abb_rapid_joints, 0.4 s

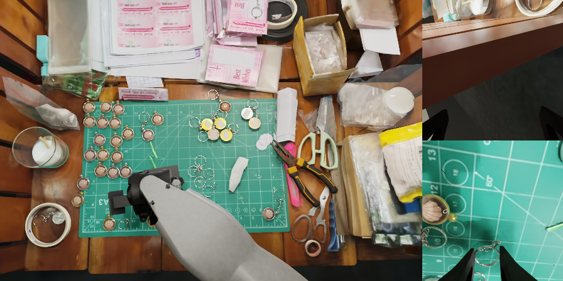R joints -30 -42 58 100 38 -39 81, 479 -156 21, 1 1 -100, 99 14 1, 24. L joints -38 18 -1 -138 -78 13 45, 365 232 146, 79 -3 -62, -62 2 -79, 89. Camera 442 -233 744, 21 -2 -98, -2 -100 2
T_ROB_R: MoveAbsJ [-29.8,-42.3,57.5,100.3,38.0,-38.9,81.2], vmax, fine, tool0;
T_ROB_R: g_MoveTo 24.1;
T_ROB_L: MoveAbsJ [-38.5,18.0,-1.4,-137.9,-78.4,13.0,45.4], vmax, fine, tool0;
T_ROB_L: g_MoveTo 89.0;

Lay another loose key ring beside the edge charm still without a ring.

T_ROB_R: MoveAbsJ [-24.7,-49.3,52.2,107.0,35.1,-48.1,80.7], vmax, fine, tool0;
T_ROB_R: g_MoveTo 17.9;
